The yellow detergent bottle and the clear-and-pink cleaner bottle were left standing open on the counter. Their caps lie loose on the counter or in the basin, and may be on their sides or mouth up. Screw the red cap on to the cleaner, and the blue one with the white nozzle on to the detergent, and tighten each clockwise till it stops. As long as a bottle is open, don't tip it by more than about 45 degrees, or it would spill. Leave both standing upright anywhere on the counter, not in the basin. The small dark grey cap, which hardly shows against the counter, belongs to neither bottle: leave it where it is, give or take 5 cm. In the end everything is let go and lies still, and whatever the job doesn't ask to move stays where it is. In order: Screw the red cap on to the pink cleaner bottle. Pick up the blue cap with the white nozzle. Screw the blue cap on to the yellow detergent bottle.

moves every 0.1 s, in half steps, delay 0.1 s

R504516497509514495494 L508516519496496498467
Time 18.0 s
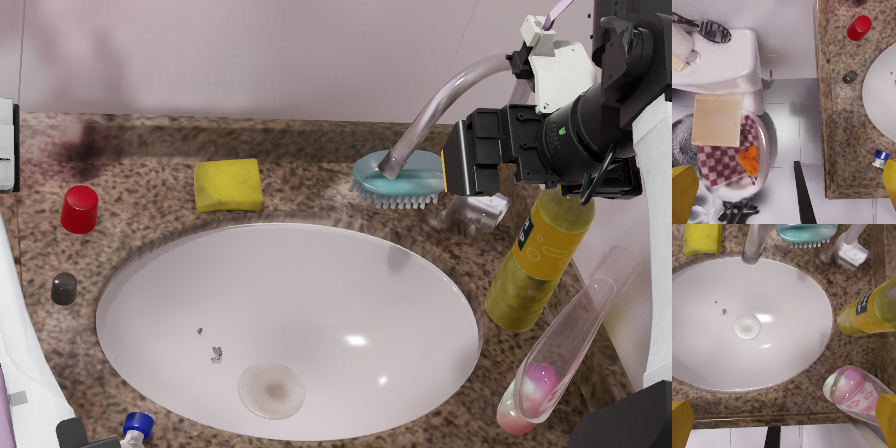C546 R576644403489589544597500523094 L461641375487587547597501524094

R507532493515526492494 L515530538493490493467
R509538489522534489500 L521548557489484491482
R512522498532538490500 L522558565487480488500
R517506510533536490500 L515550556489478491500
R519508512533538492500 L515546556491474491500
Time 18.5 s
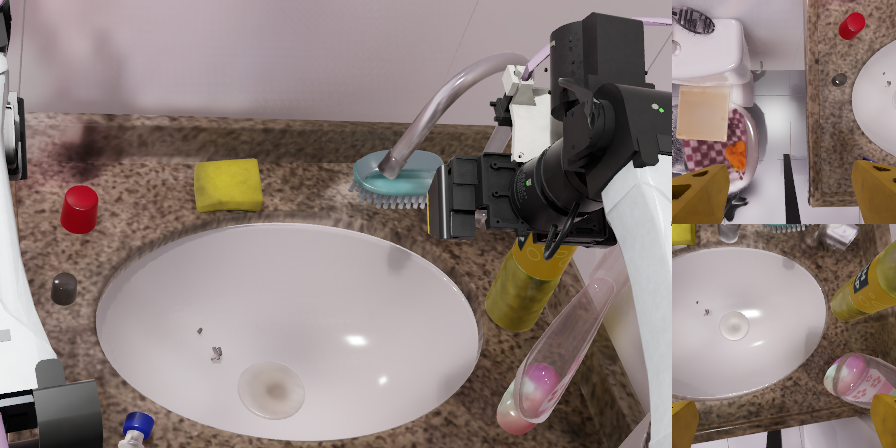C546 R577654399500587548599494511089 L466648384491591541596497527062

R519512512533538492500 L517546557491472493500
R517512508531536492500 L518542553491476493500
R520512504533538492500 L519544555493476493500
R522510505535538492500 L521542555495476495500
R522512503533536492500 L522534553496478498500
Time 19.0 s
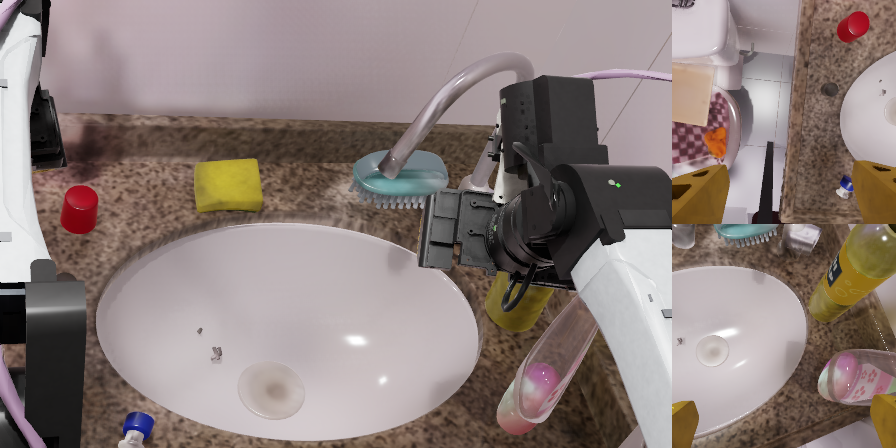C546 R578661397515580558599487492089 L471660395493595532592494538062

R524512503535538492500 L525536556496478498500
R526514505537538491500 L525538558496476498500
R526512503535536492500 L522534551496478498500
R530512504535538492500 L524540553494476497500
R530510506537540493500 L521542555494476497500
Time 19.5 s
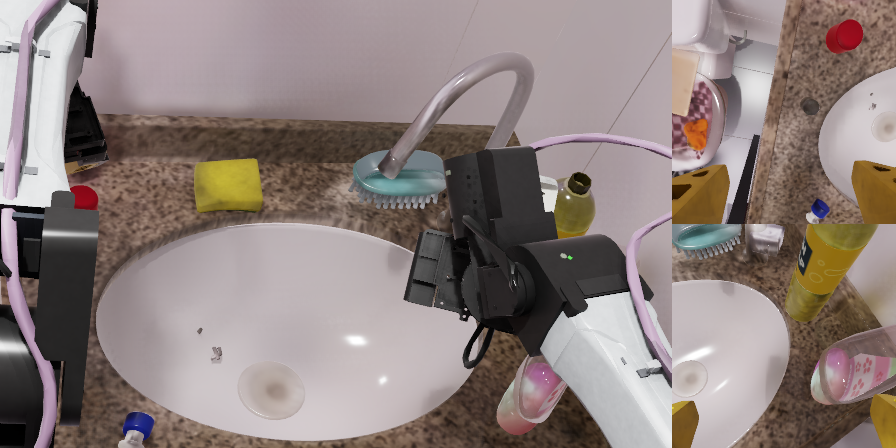C546 R581669395531570564595483473089 L477670405493596525588493547062

R528510503535538492500 L520540551496478498500
R530514502537538493500 L520546551495476495500
R534512500539538493500 L518548553493474495500
R532510500537536495500 L516542552495474495500
R533508496539536495500 L516550550493474493500
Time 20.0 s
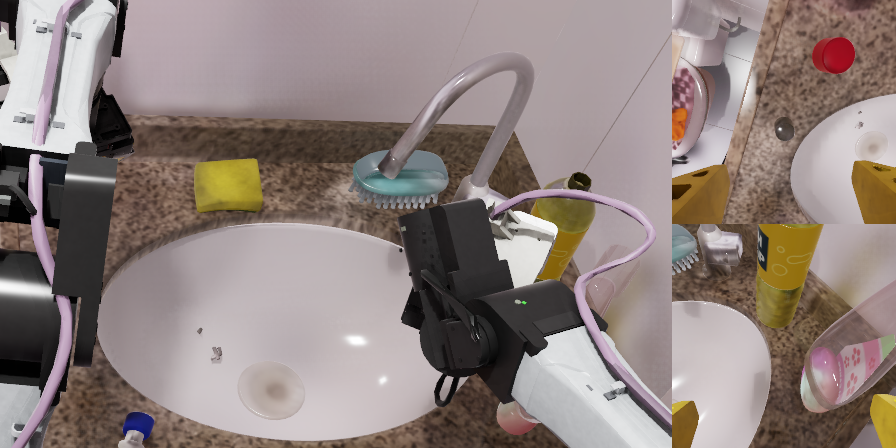C546 R586677394547559565587482454089 L482680416495598520581493558062

R533508496541536493500 L516556546493472491500
R531510494537532493500 L515552544493474491500
R532510490537532491500 L515556540491474491500
R530504490539530493500 L516552536491476491500
R528504489537526493500 L514548530493478491500
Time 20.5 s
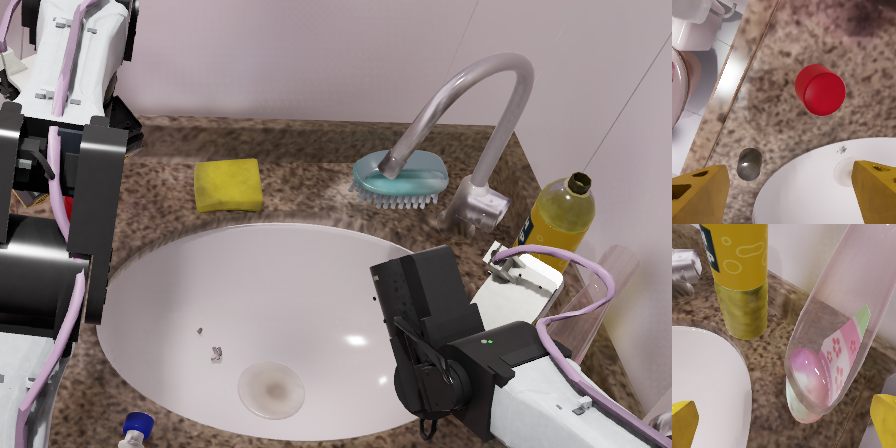C546 R591684392561546565577487437089 L484692426496599516571492570062

R526498489533522492500 L513542522493482491500
R521498493529518494500 L510534515493486493500
R517500494527516493500 L508526515495490495500
R515502494523514495500 L506522513494492497500
R515502496519510494500 L507518507494494497500
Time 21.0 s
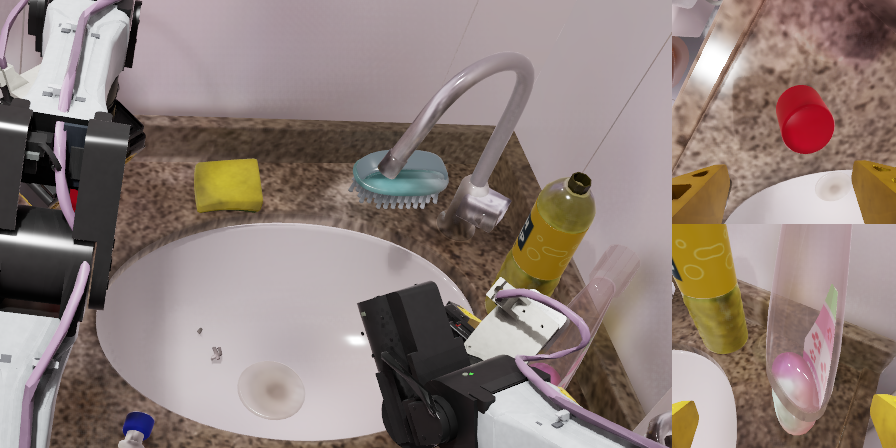C546 R595688390568536563570493429089 L485700431499599513564490576062

R513498496519510494500 L507518505494494497500
R513498496517508494500 L506518503492496497500
R513498496515510494500 L506520503492496499500
R513498494515508494500 L506520503492496499500
R511494495513508494500 L505516495492496499500
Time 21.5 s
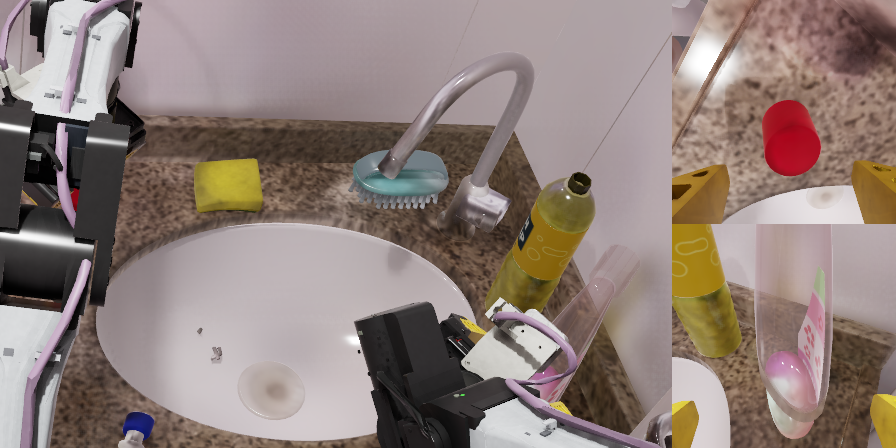C546 R596691389570532563568497426089 L485702435500599514562489578062

R511490495511506495500 L505510491492498499500
R508484499509506495500 L505506491494498499500
R506486497507506495500 L505506491494500499500
R506488497505506495500 L505506489494500499500
R508488497505506495500 L505506489492500499500
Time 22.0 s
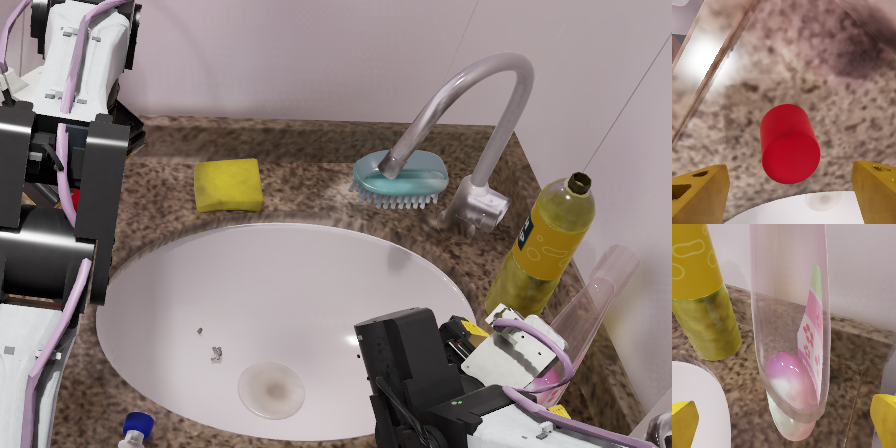C546 R596691389571530563567499426089 L485703435500599514561489578062

R506490497503504494500 L505506491494500499500
R504492499 L505506491
R502494498 L503504492
R502496500 L501504494
L499504496
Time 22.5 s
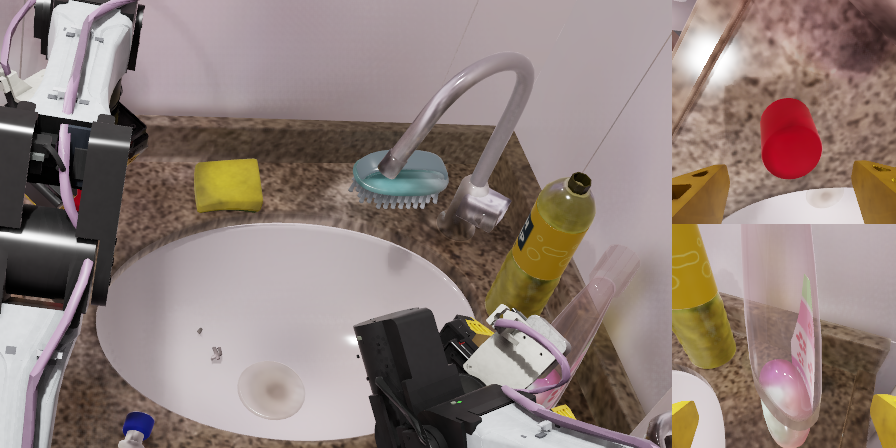C546 R597690389573527562565498424089 L486703434500599512562490578062

L498504498
hold
hold
hold
hold
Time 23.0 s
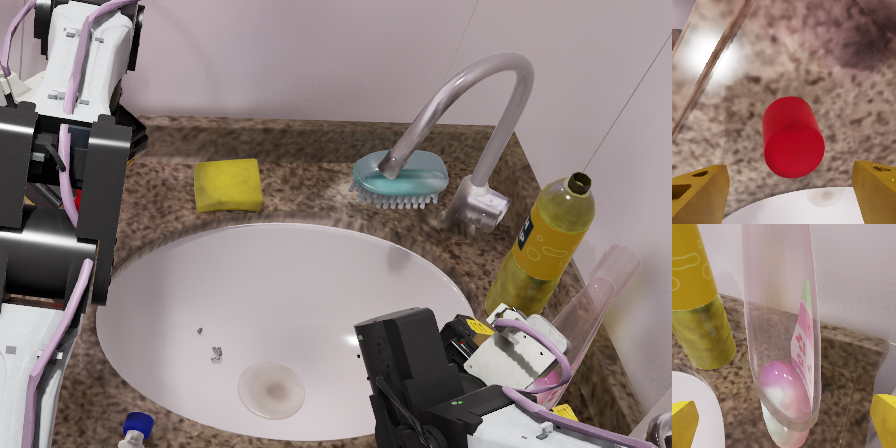C546 R597690389573527562565498424089 L486703434500599511561491578062

hold
R506510515502504502500 L500510502496500500500
R513520528500508504500 L501518506494500499500
R523528539500510502500 L503528508490500501500
R527534546500506504500 L503528508490500501500
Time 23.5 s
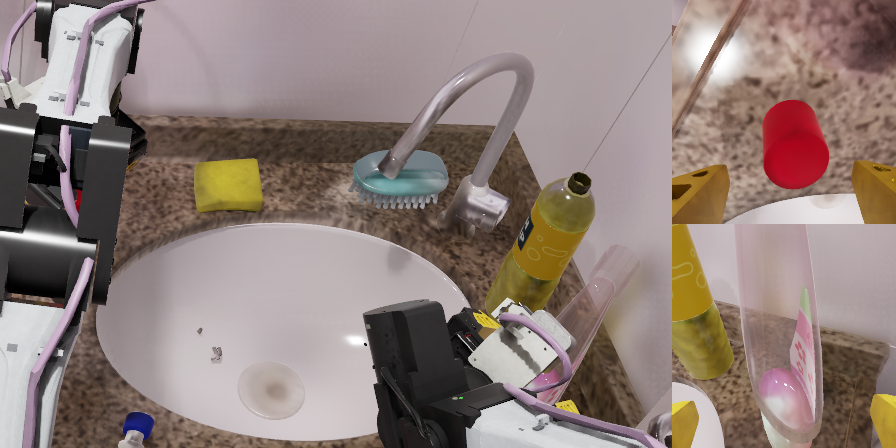C546 R600690390576526559562498421089 L486706434500600509561493579062

R527526546505502505500 L503524504488500500500
R523512545511500505500 L504520500488500500500
R513504540512496503500 L504512499490500501500
R512500534510494503500 L503508494492500501500
R513500526508494501500 L503504492494500501500
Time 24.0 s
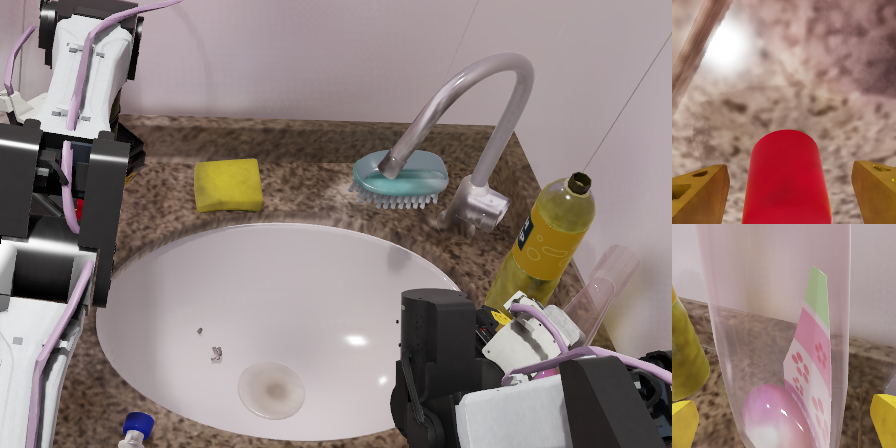C546 R607695396581526553556496417089 L486713436501600502561498579062

R513502522506496501500 L503502494
R508504517504494500500 L502500498498500500500
R506502515506494503500 L502500500
R508502513506494501500 L502502500
R507506511504494500500
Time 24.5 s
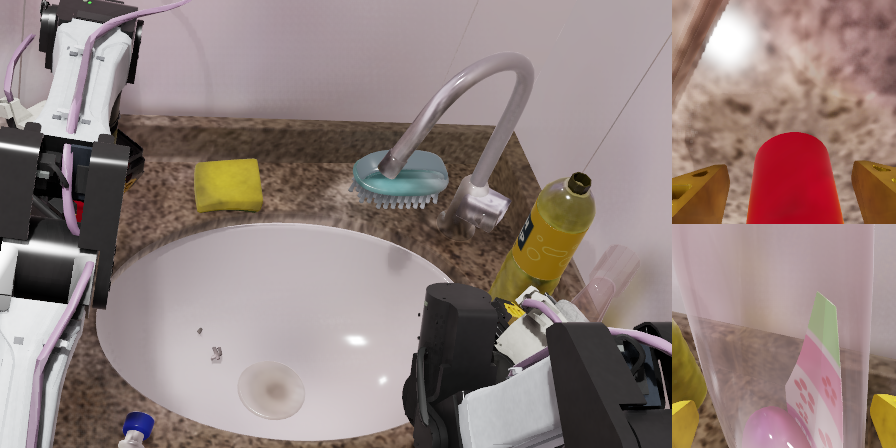C546 R610695398582523552554497416089 L486715435501600499561500579062

R505506511 L502496502
R503502510504494502500 L502496502
R501502510504494502500 L502496502
R497506508502494502500 L502496502
R495508507500494502500 L502496502
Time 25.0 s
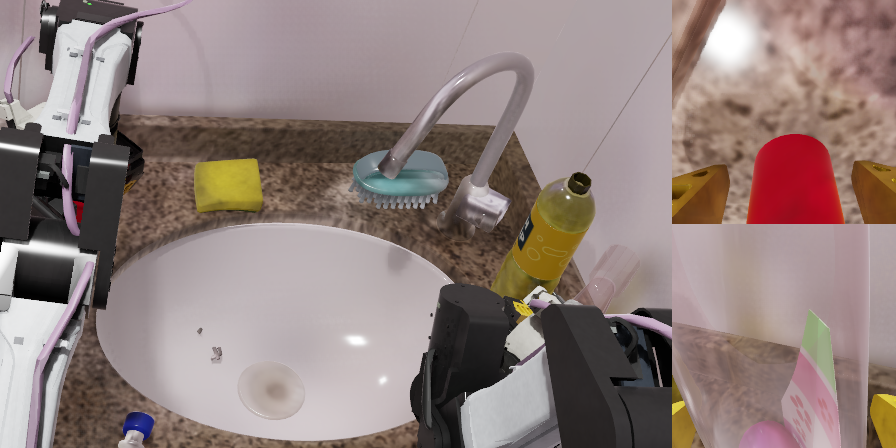C546 R612694399583521552554498416089 L486715435501600499561500579062

R495508505500494504500
R495508505500494504500
R496508503500494504500
R498506502
R498504502
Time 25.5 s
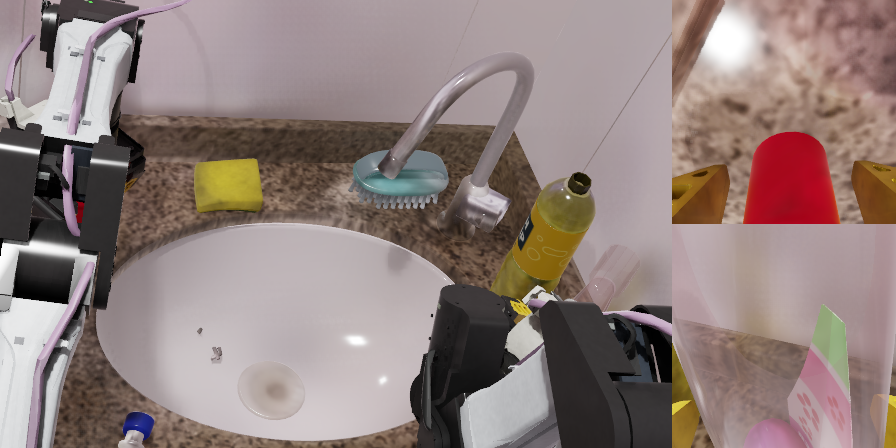C546 R612695399581522554556498417089 L486715435501600499561500579062

hold
hold
hold
R500500500500502500460 L500500500500500500464
R500500500500502500460 L500500500500500500464
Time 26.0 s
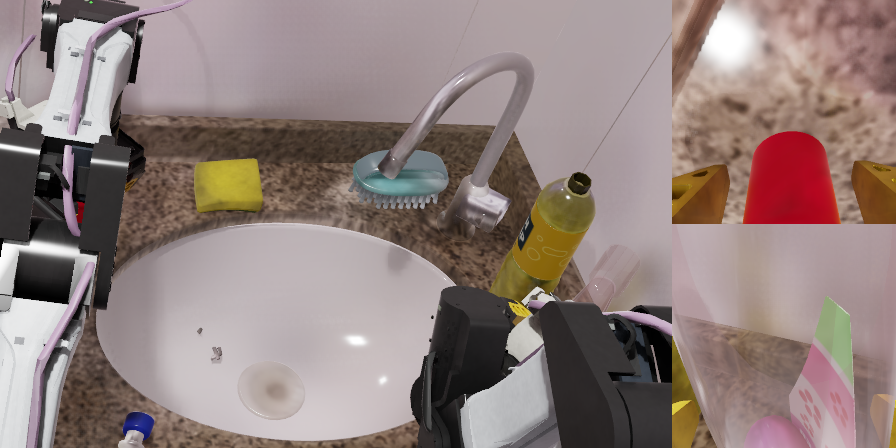C546 R611696399581523555556498417080 L486715435501600499561500579054

R500500500500502500460 L500500500500500500481
R502500500500502500474 L500500500500500500489
R502498500500502498483 L500500500500500500489
R502498500500502498484 L500500500500500500489
R500498500500500500484
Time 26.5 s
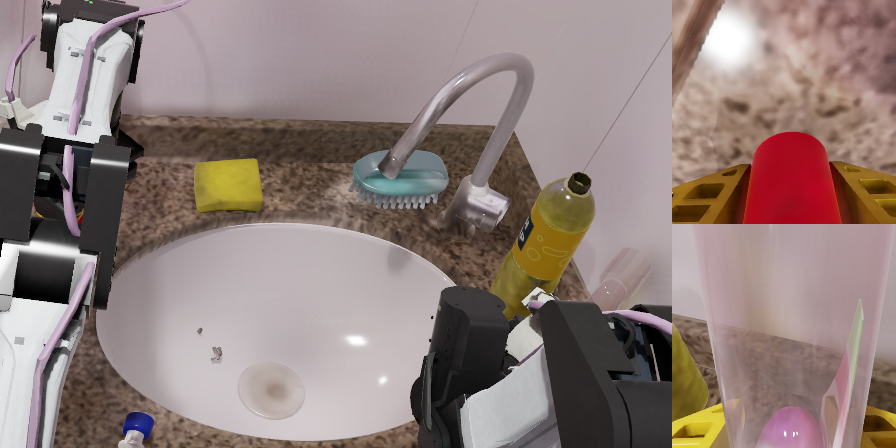C546 R611696399581523554556499417041 L486715435501600499561500579038

hold
hold
hold
hold
hold
hold
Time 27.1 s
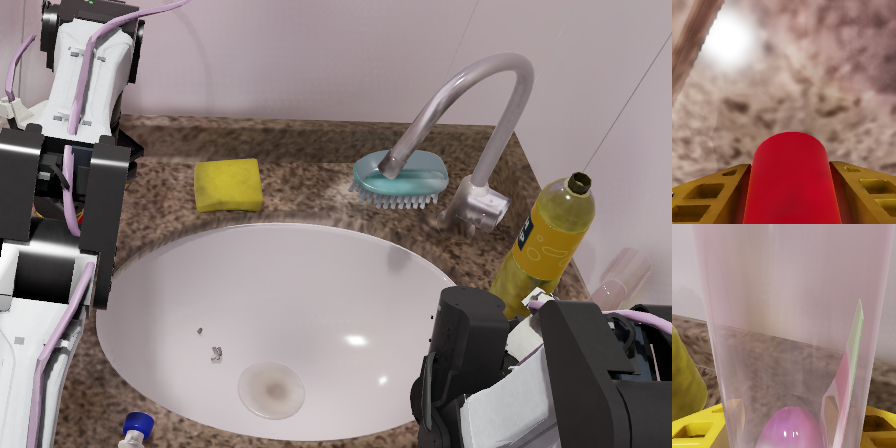C546 R611696399581523554556499417041 L486715435501600499561500579038

hold
hold
hold
R489480511500492500490 L501488492
R477460519498484500490 L502476486
R453458534496470500490 L505458478500496500490
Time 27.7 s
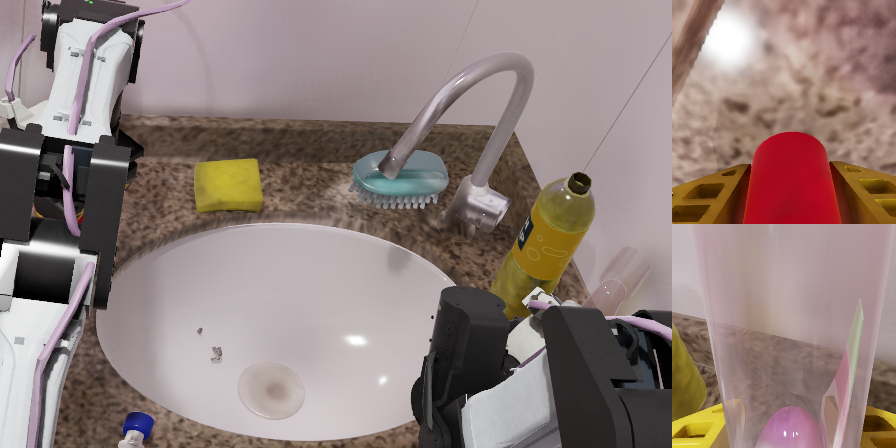C546 R611695399580524555557498418041 L486715435501600499561500579038

R433468548494458499490 L508438471500492498490
R417490552488450497490 L514418466503486494490
R413498550487446494490 L518400468507480493490
R407490549493444495490 L522390471511476491490
R403484548499444494490 L524392471511474491490
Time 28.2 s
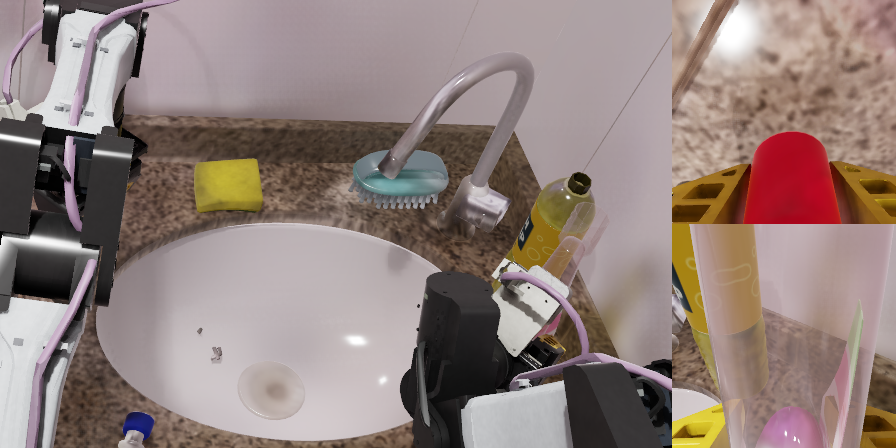C546 R599692406564528572576493435041 L488708430503600497556501583038

R400480544503444494490 L526400467509474491490
R396478543505444495490 L525408465507474491490
R395482537507444495490 L525412463505472489490
R393486535507442493490 L525410461505472489490
R422482528510458497490 L518428468505480493490
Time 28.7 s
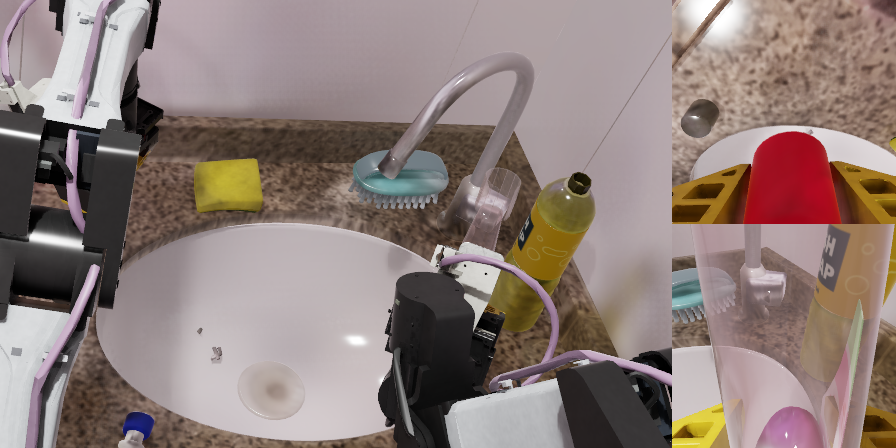C546 R581694412537531588593487466041 L493694426508600502542495591038

R421482522512458498490 L518428466505480493490
R415484520514456498490 L521428462505480493490
R427484517512462498490 L514440468505484493490
R422490512512460498490 L517430464507482493490
R416492512515456496490 L519424462509480493490
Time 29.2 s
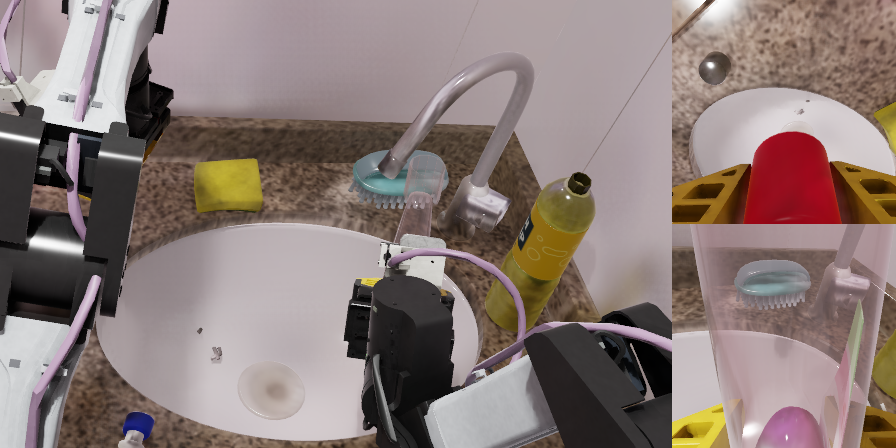C546 R568696415515532593598483490041 L496685422512599504531493595038

R428490509514462498490 L516436468507484495490
R425492507514458498490 L519430464509484493490
R419488506516454498490 L519428462509482493490
R405498502515446496490 L520422454509478491490
R399502499515442496490 L522414450509478491490
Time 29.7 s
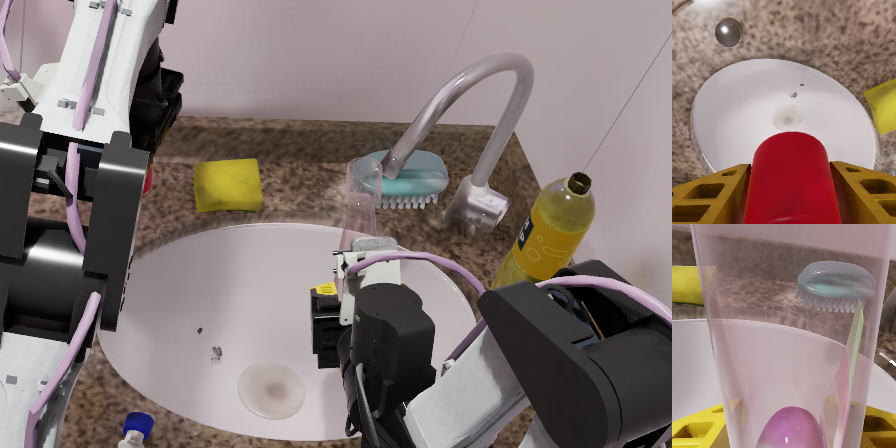C546 R556702415494534594597479514041 L499676417514599508520489597038

R399492501516440498490 L525416447509476489490
R397484503520438501490 L525420445509474489490
R393474503522438503490 L527428443507474489490
R393472501522436503490 L527430443507472489490
R398470493522438503490 L529442447507474489490
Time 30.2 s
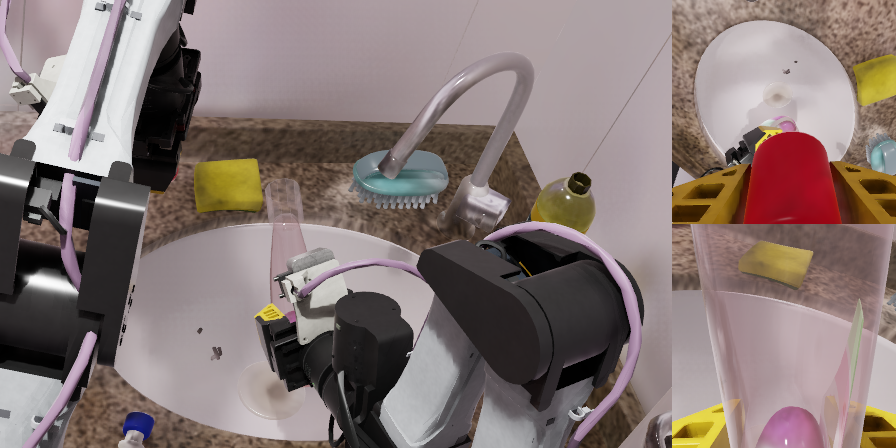C546 R541709414466538586586475545041 L504663409518597515506484599038

R406470490522444505490 L526454451505476489490
R419472488522452505490 L523462459505480491490
R441472491520464504490 L513472473507486493490
R449468492519470506490 L510478481507490495490
R453466492519474506490 L508482485507492495490
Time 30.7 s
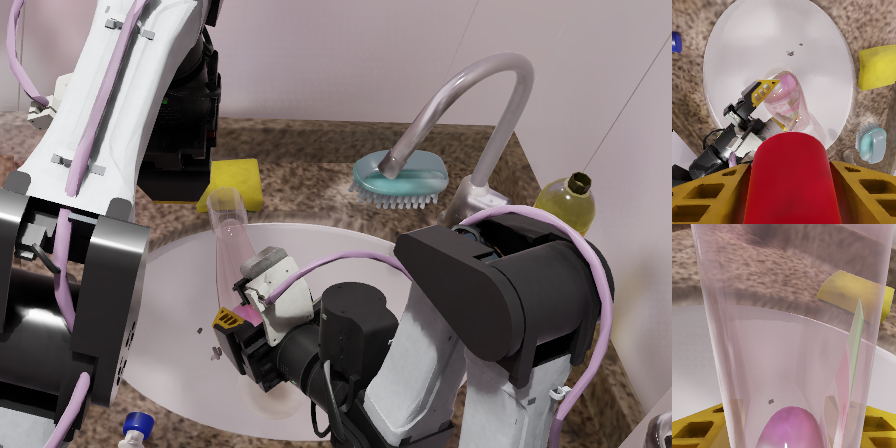C546 R529710413445536575571473565041 L509657402520596517493484598038

R454468494519476506490 L510480485509492495490
R457468493519478506490 L510480485509494495490
R461470493519478508490 L510476487511496495490
R461468493519480508490 L507476489511496495490
R460468495519480508490 L507480489511496495490
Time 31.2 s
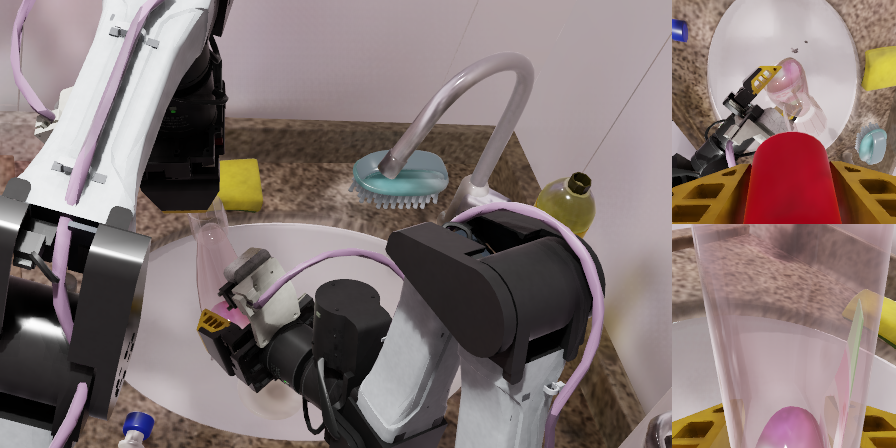C546 R524710411438534570565472571041 L511657400521596517489485598038

R464466496519482508490 L507480489511496495490
R470468498517486508490 L505480491510498497490
R476470497515488506490 L503480494510498497490
R480472498515490506490 L501480494510500497490
R482472500513490506490 L501482494510500497490
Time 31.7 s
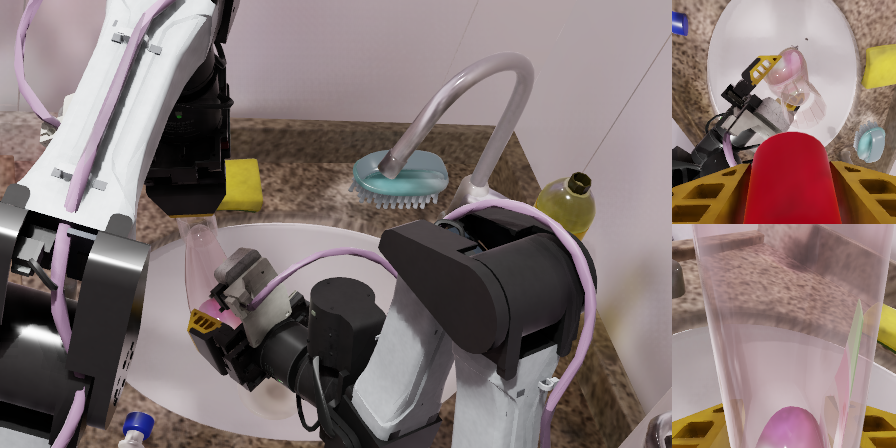C546 R522709411434533568561471574041 L512657399521596518488484598038

R482472500513492508490 L501480494508500497490
R482472500513492508490 L500482496508500497490
R486474500513494508490 L500488498
R490480501511496505490 L500496500
R494486501508498503490
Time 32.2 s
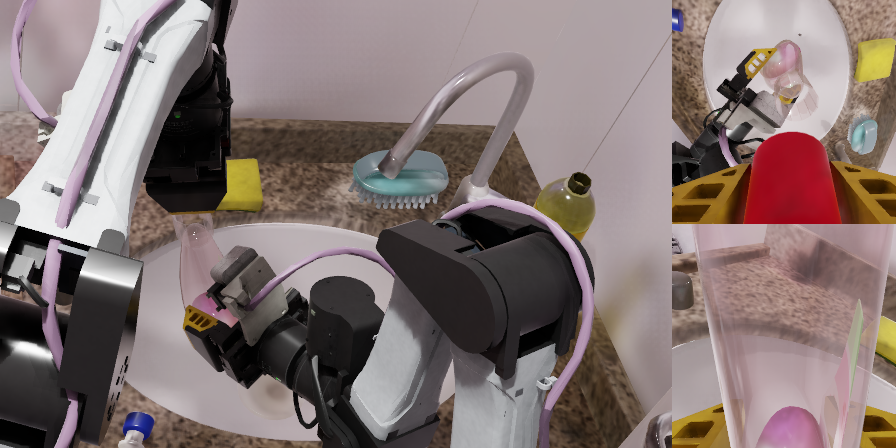C546 R520707411431529567559469574041 L512654398522595522487480597038

R498490502 L500504502
R498496502
R500498500
hold
hold
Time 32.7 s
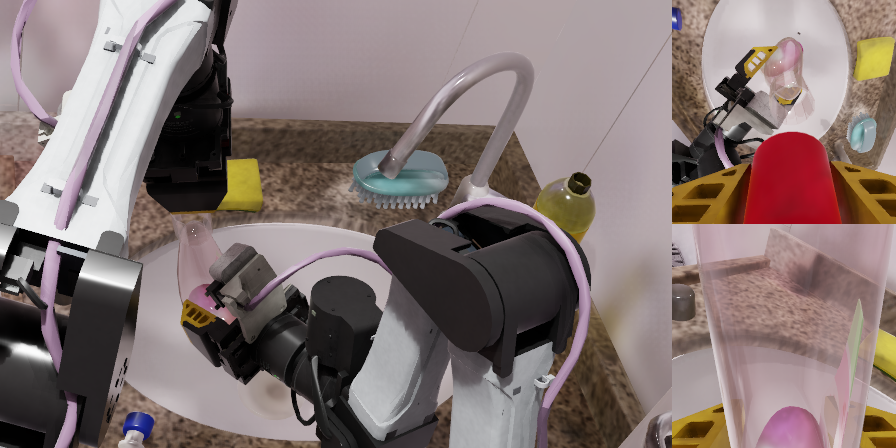C546 R519705411430526567559468574041 L512654398523595523487480597038

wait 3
L497520508498500502508
L494536513496500501500
L496548516
L500550518496502501500
L502542518
L504532519
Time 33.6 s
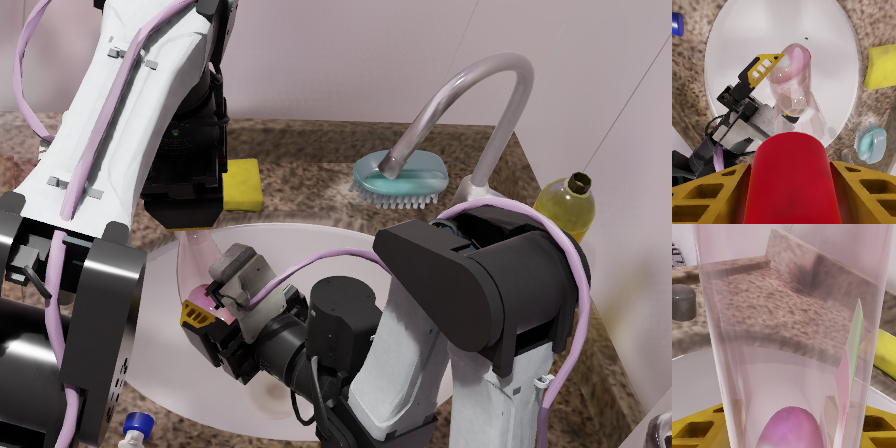C546 R519705411430526567559468574041 L512661399522596519487483598038

L504530517
L506528515
L506534515
L508540515
L508546515
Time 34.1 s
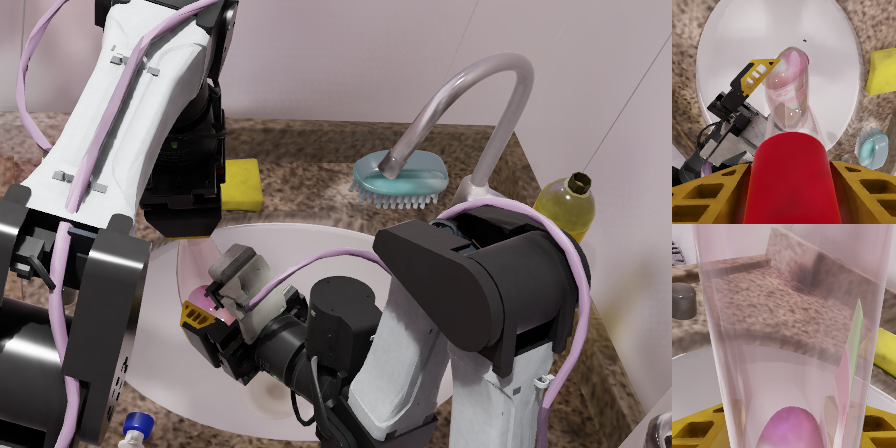C546 R519706411431527567559468574041 L512666401522595520487482598038

R500496500 L512550516
R500492500 L514552514
R500494502 L514552516
R500494502 L512544514
R500494502 L509530511509536509500
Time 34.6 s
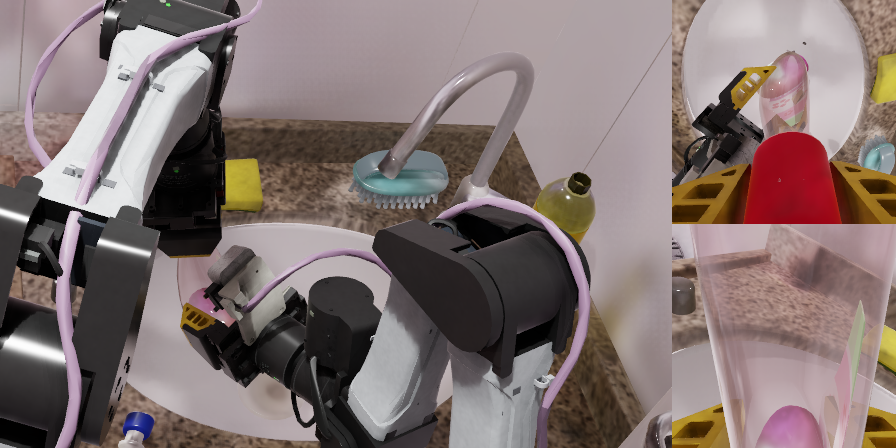C546 R519706411431528567559468574041 L514674403522595520488482598038

R502496502 L505518507518574518500
R500494502 L503512504523606525500
R500494502 L503512504529622530500
R500494502 L501510504530630532500
R500494502 L501510504530634532500
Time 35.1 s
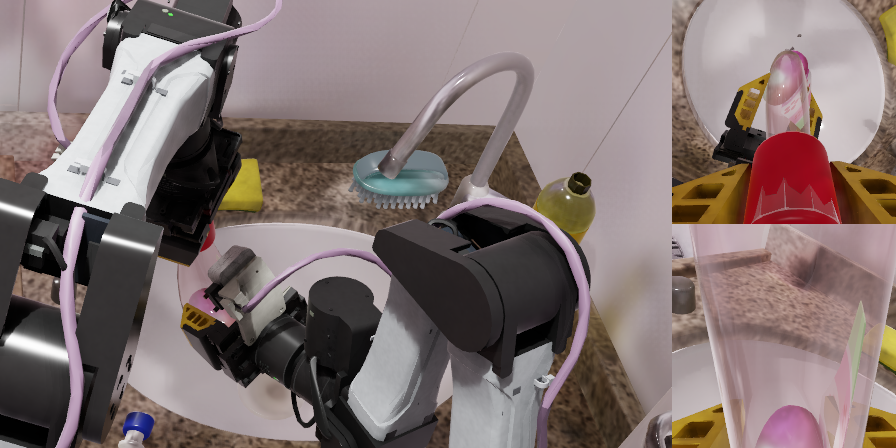C546 R519707411431528567559468574041 L515676403523595520533473590038

R500492500 L501510504532638532500
R498494500 L501510504532638532500
R498494500 L501510506532640532500
R496494500 L501510506532640534500
R496494500 L499510506534642535500
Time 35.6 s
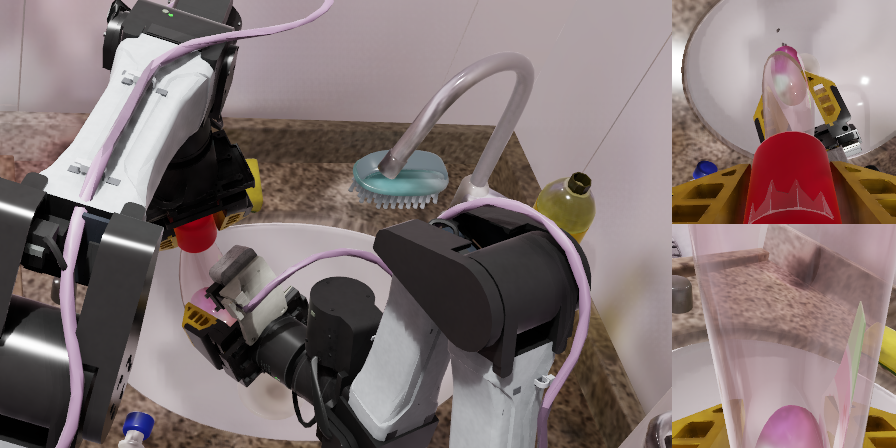C546 R520706411432528568559467574041 L515676403523595520589471535038

R496496498 L500510504534646536500
R495498495 L500512502533652538508
R495500495 L498512502533652538500
R496500498 L496498500528628532500
L493484495523606529500
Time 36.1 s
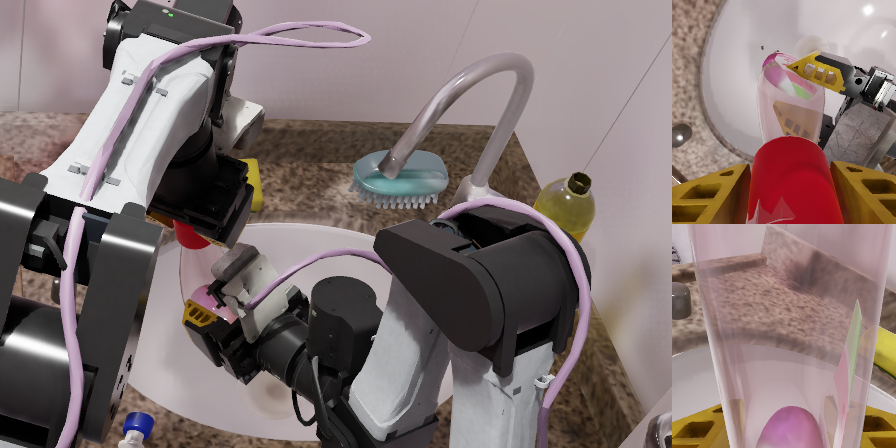C546 R520706411431527567560468574041 L515676403523595521589488457039

L494484497523608529500
R502504502 L496486501527618528500
R504510502 L497490506532634530500
R504516500495502495490 L499494506534642533500
R502516498494502497490 L501494506534648533500
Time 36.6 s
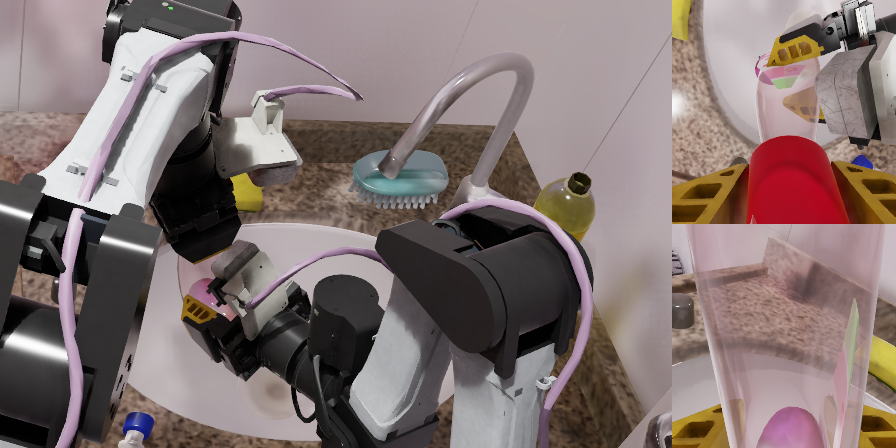C546 R519704411430524567559467574041 L513675402522596520545509411039

R504516499494502497490 L503494506534644533500
R502516498494502497490 L505494505534648533500
R502514498494500497490 L505494505534650533500
R502514498 L504488502525610523500
R502512498 L502482502516574514500
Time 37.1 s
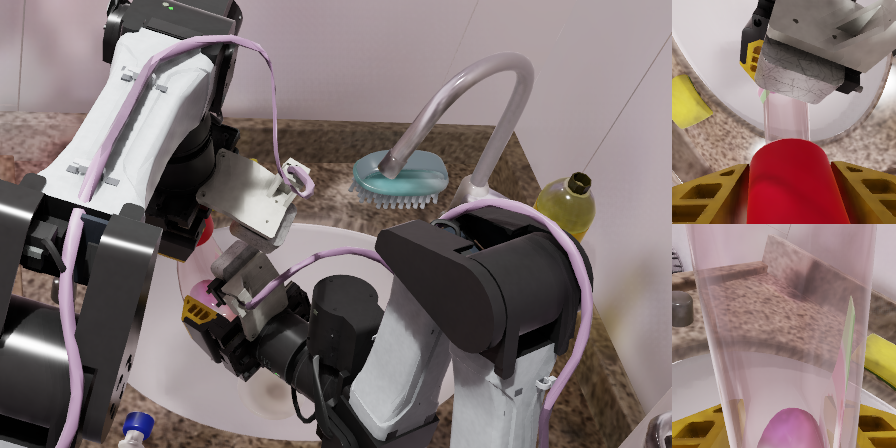C546 R519704411430525567559467573040 L513675403521595521467527410040

R502512498 L502482500509546507500
R502512498 L502484500505528505500
R504512499 L506486501504518500500
R504512500 L506486503504512500500
R504512500 L504486502502508498500
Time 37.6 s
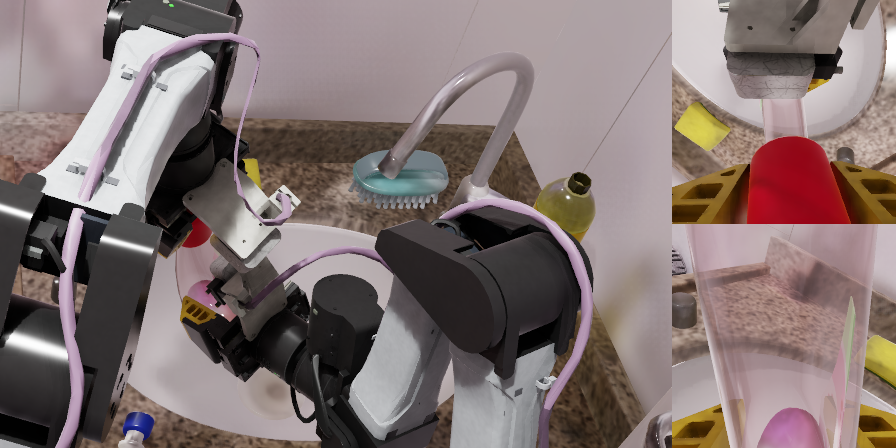C546 R519704411430524567559468574040 L513674403521596520445529421039

R504512500 L504486502502506498500
R504512500 L504486502
R504512500 L506488503
R504512499 L506490503
R504514497495502495490 L504492502
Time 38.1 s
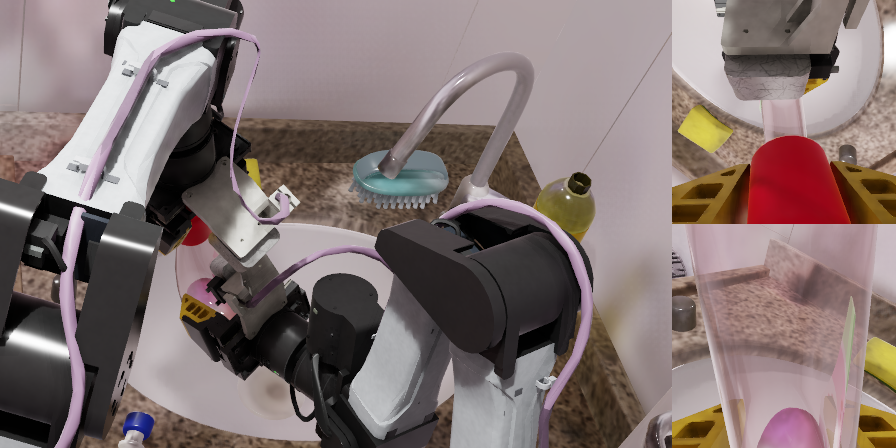C546 R518703411429524567559468574040 L513674403521596520443528423039

R504516497495502495490 L504494502
R504516497495500495490 L504494502
R504514497 L504496502
R504512497 L504496502
R504508499 L504496502
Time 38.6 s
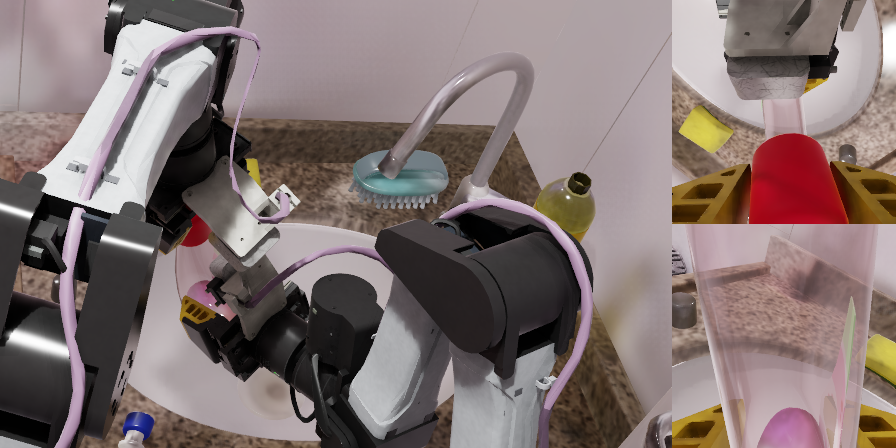C546 R519705411430526566559469575040 L513673402521596519442528423039

R500496500 L501498504
R500490500 L501498504
R498488500506500503490 L501498504
R498488502506500503490
R498488502506500503490
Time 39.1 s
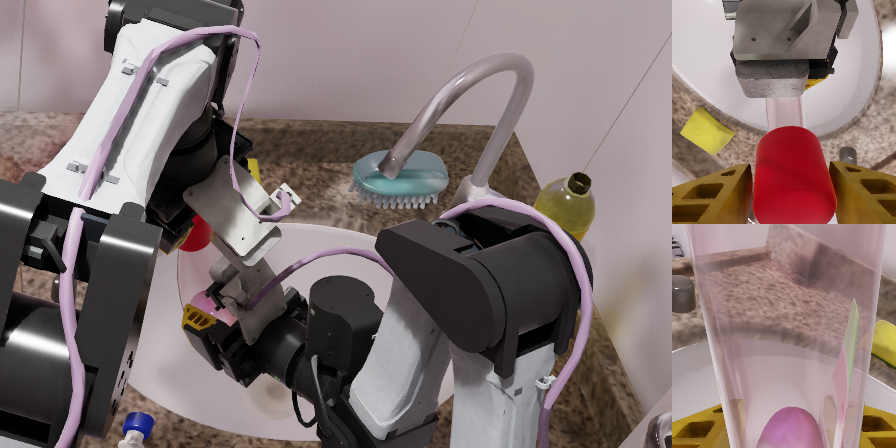C546 R520707411431529566559469575040 L513673402522596519442528423039

R496486501506498503490
R496486501506498503490
R496486501506498503490
R496486501506498503490
R496486501506498503490
R496486501506498503490 L500500504502500500525
R496488501506498503490 L500500504502500500525
R496486501503500504490 L498502498500500502514
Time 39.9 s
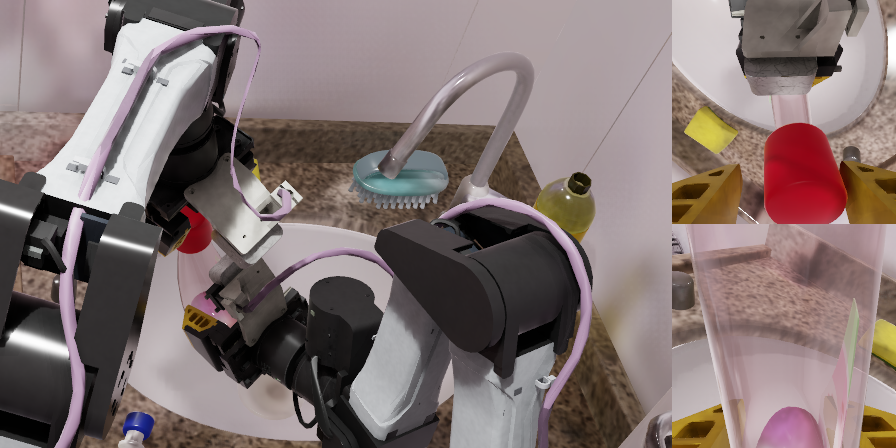C546 R520707411431529567558468574040 L514672404523595521443531424056

R496486503503500506490 L495506489
R496486501501500506490 L495506489
R496488501501500506490 L493506489
R511502493498512504490 L490482487494490503500
R526512487496524503490 L484456484492482503500
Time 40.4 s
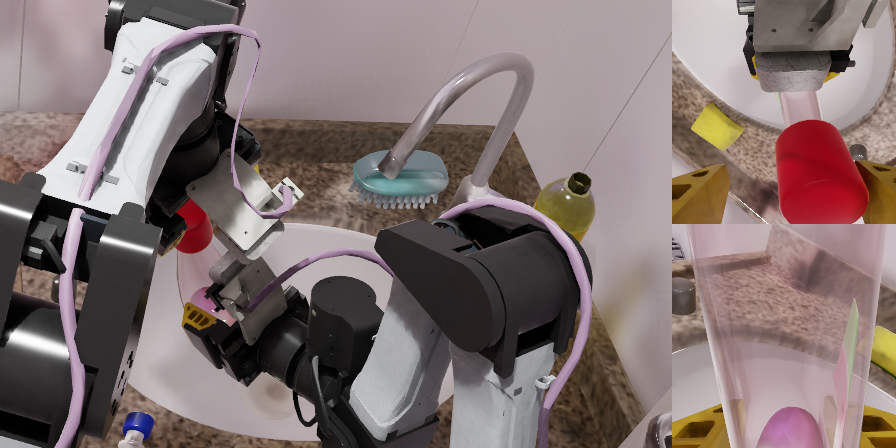C546 R519706411431527567558467574040 L514672404523595522443532424062

R545508475492540501490 L485452488487468504500
R560500473492550499490 L488464497485458504500
R573484477494556499490 L492494501481450506500
R587464495499564506490 L490522497473444507500
R601462513499570510490 L493538491469442508500
